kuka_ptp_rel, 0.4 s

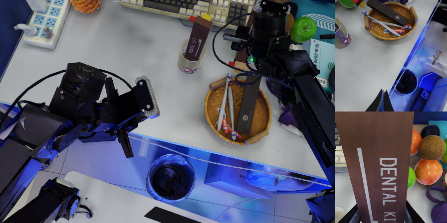R joints 34 131 124 -33 22 17, 556 -10 173, 77 8 -63, 11 -99 1, 44. L joints -10 53 52 -49 30 34, 237 178 201, 44 -59 -68, -81 -59 0, 0. Camera 80 120 755, 32 2 -95, 32 -94 8

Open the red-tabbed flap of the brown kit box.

R: PTP_REL {A1 0.00, A2 0.22, A3 0.16, A4 0.61, A5 0.23, A6 -0.23}
R: GRIP(28.3)
